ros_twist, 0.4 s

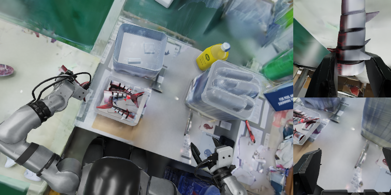R 167 -280 212, 74 33 -59, 37 -93 -5, 80. L 338 266 81, 48 29 -83, -80 53 -27, 33. Camera 151 30 843, 21 -13 -97, 16 -97 16

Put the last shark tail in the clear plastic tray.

right_twist: {linear: {x: 0.000, y: 0.000, z: 0.000}, angular: {x: 0.00, y: 0.00, z: 0.00}}
right_gripper: {position: 0.080}
left_twist: {linear: {x: 0.004, y: -0.075, z: 0.014}, angular: {x: 0.10, y: -0.02, z: -0.67}}
left_gripper: {position: 0.000}
